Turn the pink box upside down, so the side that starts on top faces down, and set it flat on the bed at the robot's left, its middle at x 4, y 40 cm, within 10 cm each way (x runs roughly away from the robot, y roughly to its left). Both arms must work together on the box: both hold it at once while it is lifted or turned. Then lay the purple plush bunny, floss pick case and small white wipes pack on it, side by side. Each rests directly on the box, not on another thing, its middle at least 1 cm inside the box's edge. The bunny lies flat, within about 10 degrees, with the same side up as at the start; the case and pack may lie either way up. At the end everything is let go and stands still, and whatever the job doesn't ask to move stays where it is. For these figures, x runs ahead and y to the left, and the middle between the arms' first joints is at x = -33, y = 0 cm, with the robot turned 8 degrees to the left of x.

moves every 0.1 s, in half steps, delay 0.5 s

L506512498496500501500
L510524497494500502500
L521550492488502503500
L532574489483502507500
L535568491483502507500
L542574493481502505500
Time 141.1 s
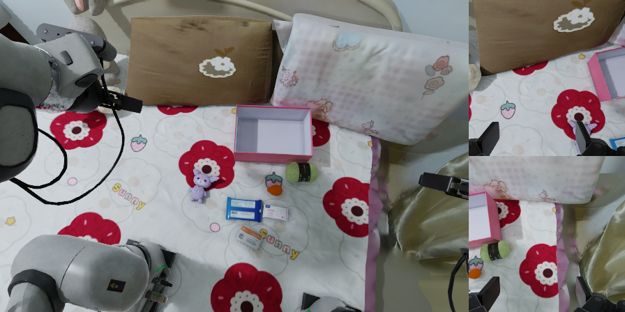C567 R605616287513589543596499473089e550570148 L433613335513587547596501472089e407573186

L544576495481500505500
L548584494479500506500
L543566497484500502500
L545568497482500503500
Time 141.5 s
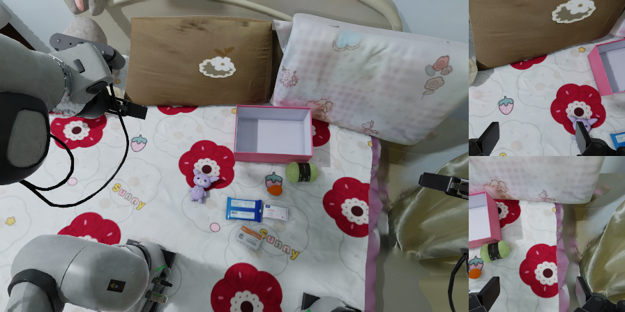C567 R605616287513589543596499473089e550570148 L435621333511590541596502471089e407571188

L545572497482500503500
L550584493480500503500
L543568497484500502500
L545572497482500503500
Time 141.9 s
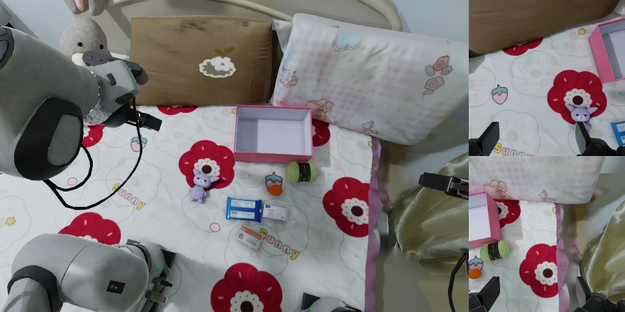C567 R605616287513589543596499473089e550570148 L438630332508594533595503470089e408567192

L546576494482500503500
L549584491478500504500
L542568495484500502500
L544572493483500505500
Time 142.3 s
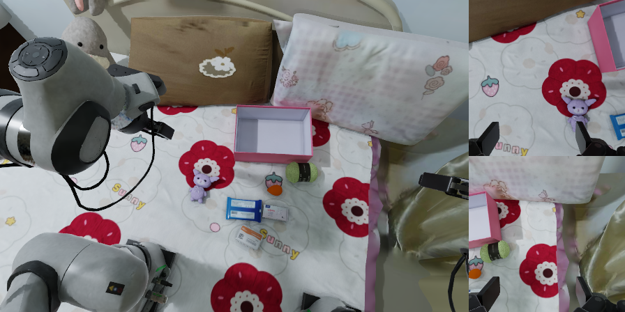C567 R605616287513589543596499473089e550570148 L443642330505597524595503469089e409561199

L545576492483498505500
L549584489479498506500
L544568493482498503500
L544572493482500503500
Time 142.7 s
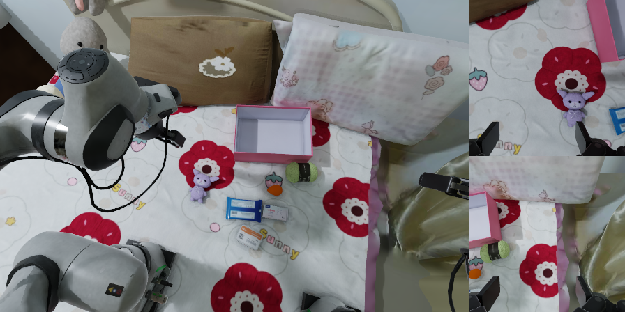C567 R605616287513589543596499473089e550570148 L447651328503599516595503468089e411556206

L546574494480500503500
L550580493478500504500
L545564497483498505500
L547570498481498505500
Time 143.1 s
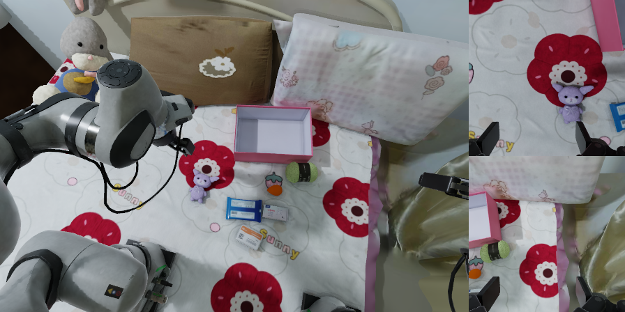C567 R605616287513589543596499473089e550570148 L452664326499600506594503467089e415551218

L548574495481498505500
L552580493478498504500
L547568496482498503500
L543562497484498502500
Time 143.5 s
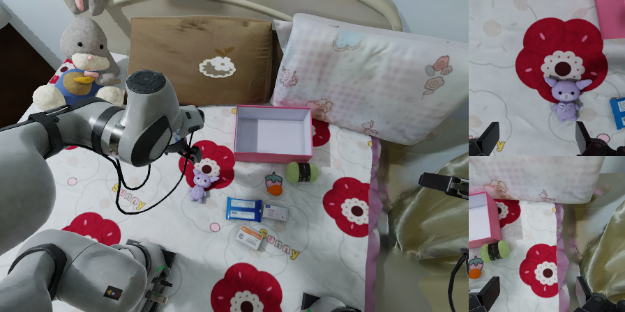C567 R605616287513589543596499473089e550570148 L455673324497600499594502465089e418548228

L539554500486498504500
L537546499488498503500
L535540499490498503500
L533534500490498501500
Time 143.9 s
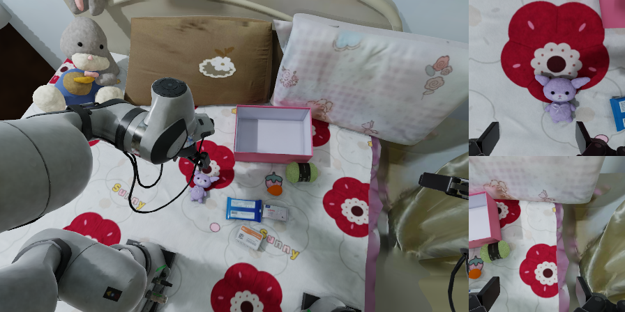C567 R605616287513589543596499473089e550570148 L459683322494599490593502464089e423546241

L527528501492498500500
L525524502494496500500
L525522500494496500500
L525520500
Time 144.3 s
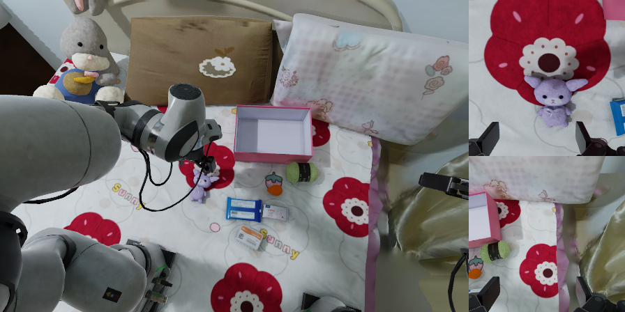C567 R605616287513589543596499473089e550570148 L463691320491598483593502464089e428546252

L527520499496498501500
L525518500
L523514500
L519508501
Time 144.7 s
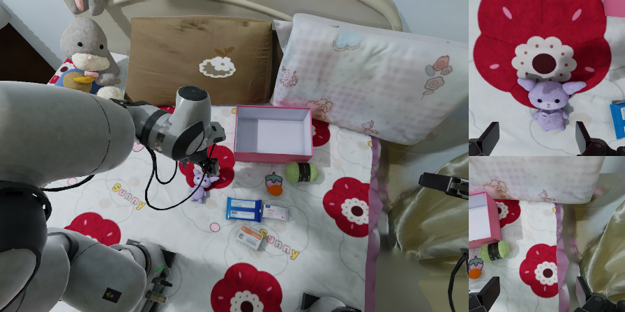C567 R605616287513589543596499473089e550570148 L464695320490597480593502463089e431547258

L516506504
L516504504
L513502503
L511502501
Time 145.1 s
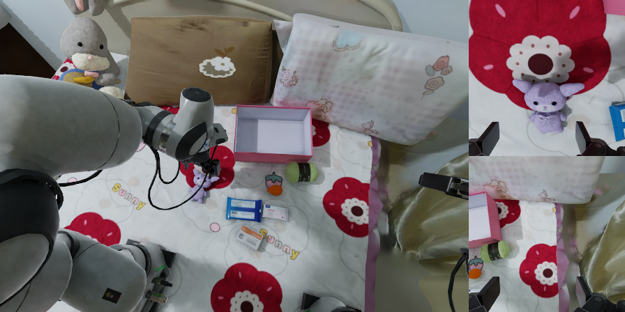C567 R605616287513589543596499473089e550570148 L465697319490597478593501463089e432548261

L506502498
hold
hold
hold
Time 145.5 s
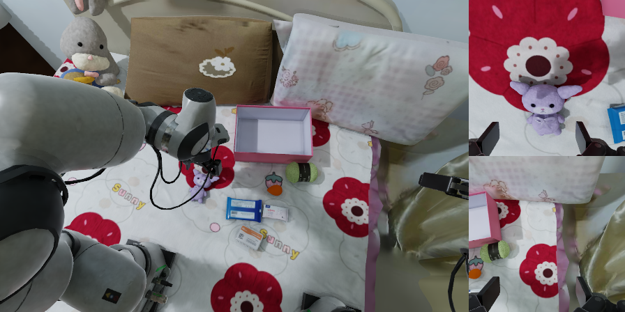C567 R605616287513589543596499473089e550570148 L467698320490597478593502463089e433548262

hold
hold
L498506499
L497514497
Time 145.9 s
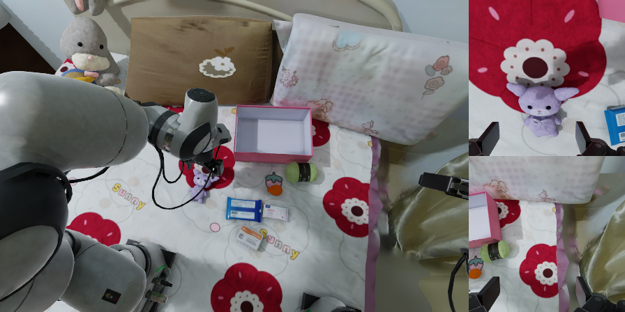C567 R605616287513589543596499473089e550570148 L468698320490597478593501464089e433548263

L496534493500504500500
L495552489498506501500
L492564484498508501500
L489564482498508501500
L487558483498510501500
L488544487500510500500
L487532489501510502500
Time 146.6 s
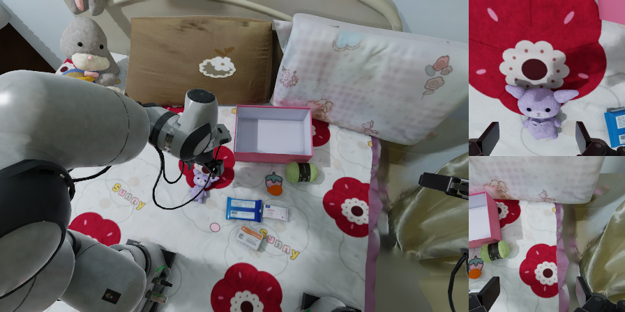C567 R605616287513589543596499473089e550570148 L468701320490597478593501464089e434549265

L487524491502510501500
L485520491502510501500
L483520492502510501500
L483518492502510501500
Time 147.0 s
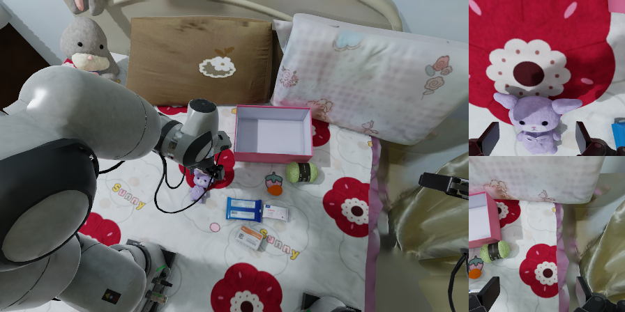C567 R605616287513589543596499473089e550570148 L468709318491597477593500464089e437551271

L481518492501510502500
L481516492501510502500
L481512492501510502500
L482508494502510501500
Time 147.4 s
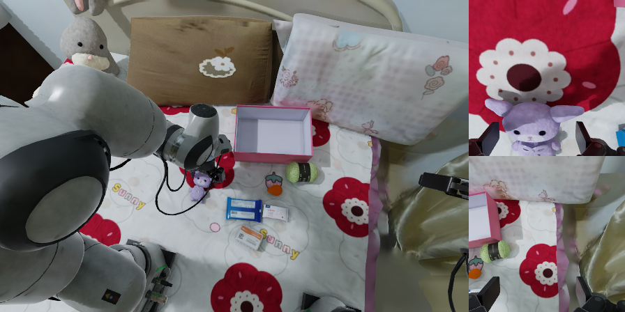C567 R605616287513589543596499473089e550570148 L469713317491597477593500463089e438553274

L482504496502510501500
L482502496502510501500
L482500496502510501500
L482500496502510501500
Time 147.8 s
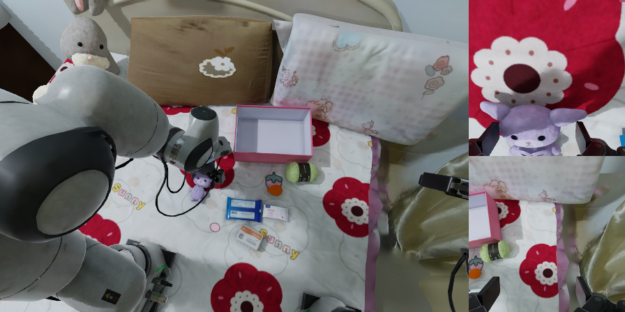C567 R605616287513589543596499473089e550570148 L468715317491597476593500463089e439554276

L484500496502508501500
L487498497
L490496501
L492494502
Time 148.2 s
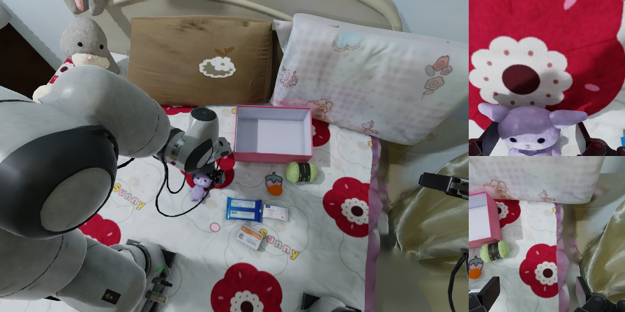C567 R605616287513589543596499473089e550570148 L468716317491597476593500463089e439554276

L497494503
L499494502
L498494501
L500494500
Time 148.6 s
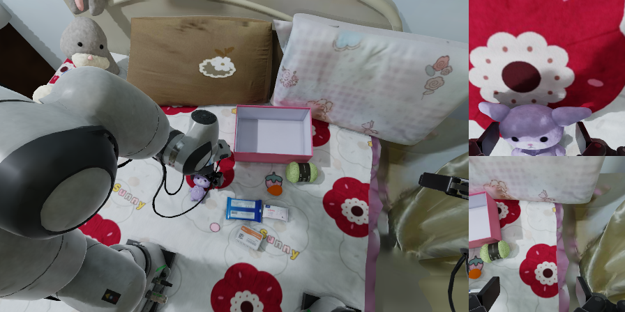C567 R605616287513589543596499473089e550570148 L467717316489597477591500459089e439554277

L500494500
L500494500
L499496498
hold
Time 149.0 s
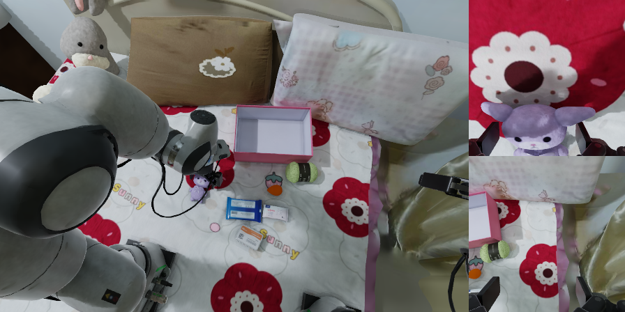C567 R605616287513589543596499473089e550570148 L466717316489597478591500459089e439554276

hold
hold
hold
hold
L500500500498498501460
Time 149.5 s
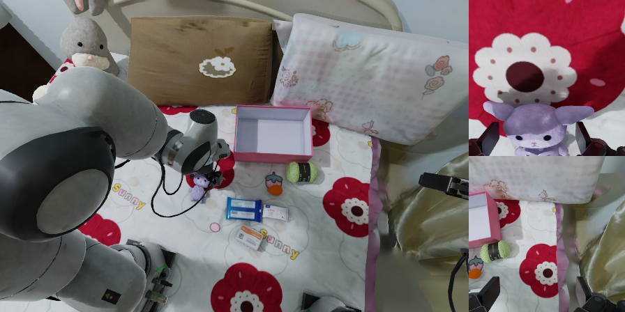C567 R605616287513589543596499473089e550570148 L466716316490597478591501459089e439553276

L500500500498498501460
L500500500498498501460
L500500500498498501460
L500500500498498501460
L502500501498498501460
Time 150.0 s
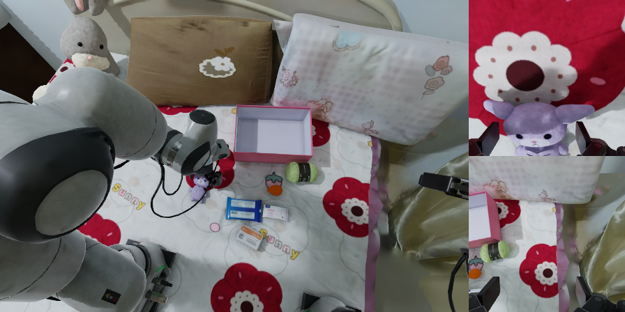C567 R605616287513589543596499473089e550570148 L466716316490597478591501459089e439553276

L502500501500498500460
L503500503
L505500503
L505500503
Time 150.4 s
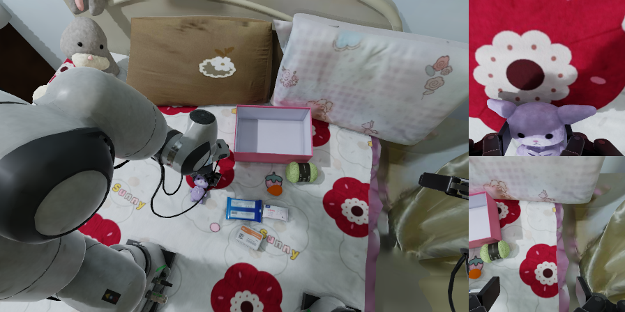C567 R605616287513589543596499473089e550570148 L466716316489597478591501459061e439553275

L505500503
L505494503
L502488501
L495472503
L487458506
L463450516
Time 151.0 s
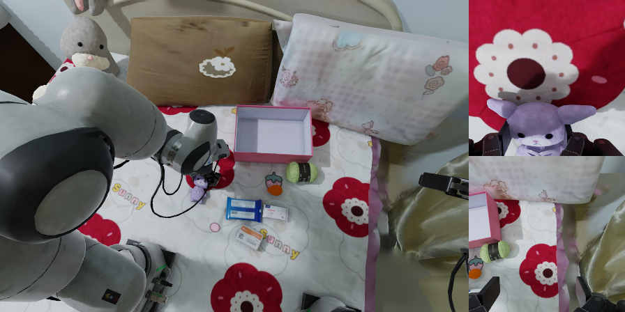C567 R605616287513589543596499473089e550570148 L466716316489597478591501459061e439553275

L443446525
L447460520
L434474524502500499490
L426486524
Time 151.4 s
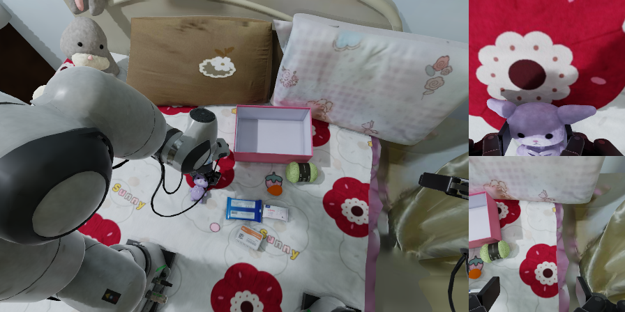C567 R605616287513589543596499473089e550570148 L466714316489597477592501460061e438553274

L415492524
L406496527501504502490
L402496530501502502490
L403494532
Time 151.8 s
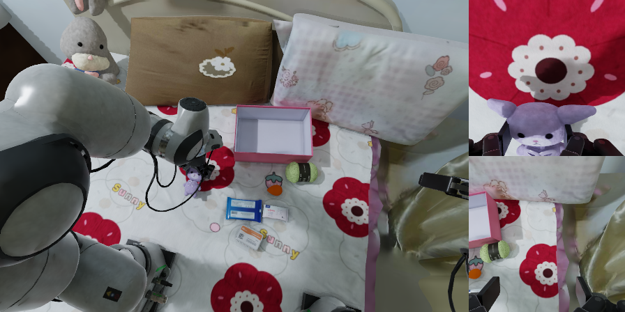C567 R605616287513589543596499473089e550570148 L460708321490597477593501462061e434550270

L403494534
L404492538502504501490
L405494540
L405494540501502502490
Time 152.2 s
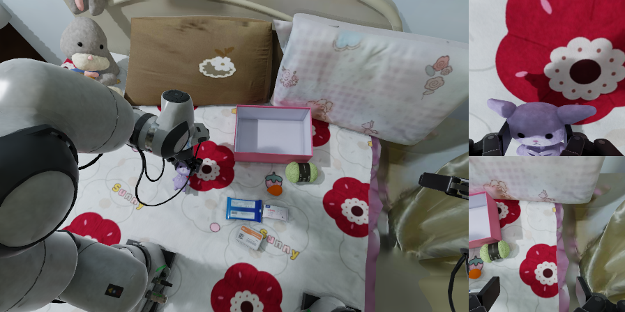C567 R605616287513589543596499473089e550570148 L449706325490597477594502465061e431550270

L405496540
L405498540499504504490
L403502540499504504490
L403508540
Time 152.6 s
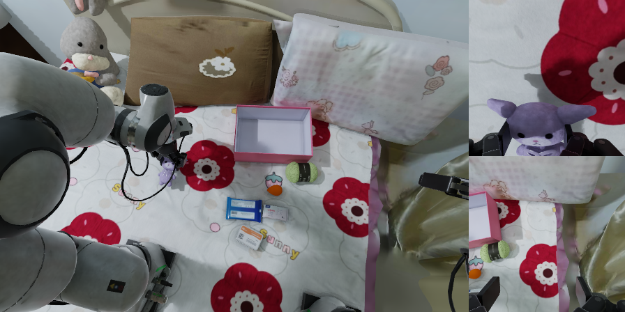C567 R605616287513589543596499473089e550570148 L435706330490597478594502467061e428550271

L404512542499504502490
L402516542
L400518543497504505490
L397518542497504505490
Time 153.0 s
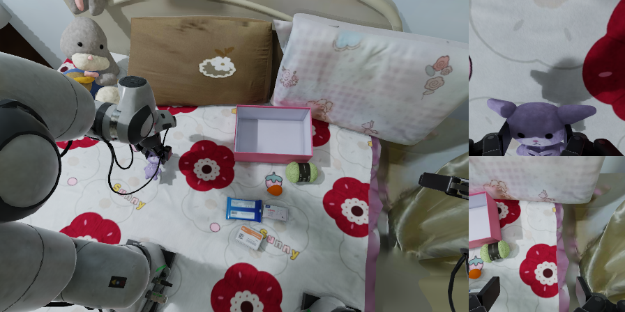C567 R605616287513589543596499473089e550570148 L421703336490597479595503469061e424550271

L399526541497504505490
L407532539497504503490
L420536534495506503490
L437546529495506503490
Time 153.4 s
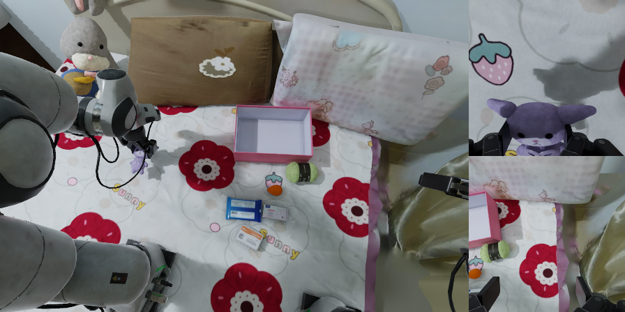C567 R605616287513589543596499473089e550570148 L408702341491598480596503471061e421551273

L453550525497508503490
L464552522497508503490
L470548520499508502490
L477546516499508502490
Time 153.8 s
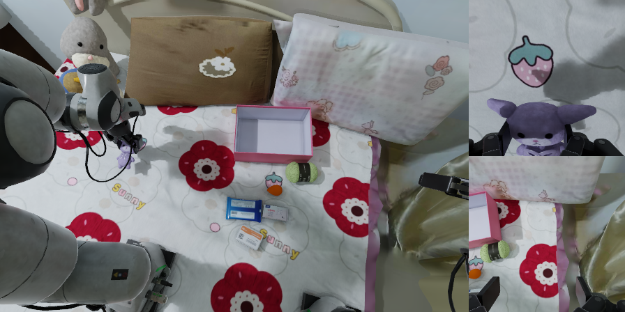C567 R605616287513589543596499473089e550570148 L393702346490597480596504473061e419553278

L483542513500508500490
L487542512500508500490
L489542511500508500490
L489536511500506500490
